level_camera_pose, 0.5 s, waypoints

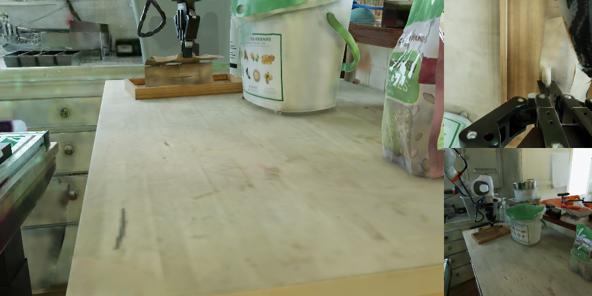R -82 95 1075, -1 100 -3, -35 2 94, 9. Camera 188, 0 29 96, 100 0 0
R479524519499600497465502594009

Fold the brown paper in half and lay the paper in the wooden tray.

R480534521500600499465501594000
